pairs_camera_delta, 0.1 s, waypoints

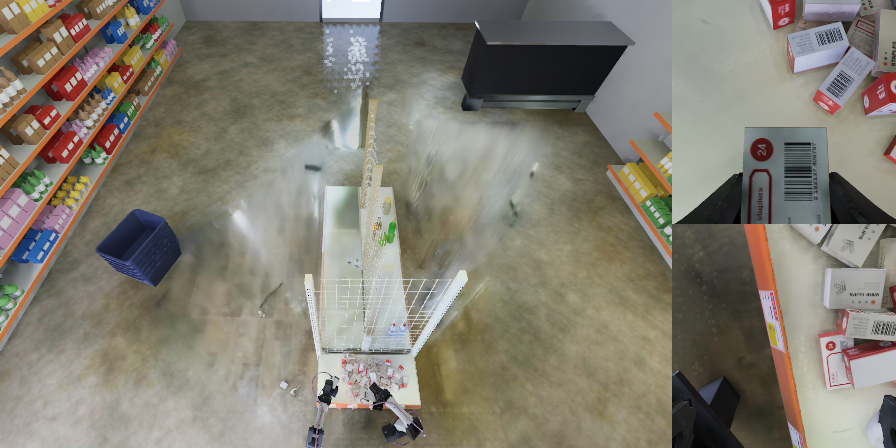R 282 1231 2255, -12 57 81, 18 -79 59, 84. L -17 1171 2354, 27 5 96, 89 36 -27, 35. Camera 2831, 0 -61 -79

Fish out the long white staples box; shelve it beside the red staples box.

R: position x=-13 y=+62 z=+15 rotation rx=-0.5 ry=-5.4 rz=-25.6 grip=-6 | L: position x=-24 y=-36 z=+70 rotation rx=+1.3 ry=+1.4 rz=+1.9 grip=-35
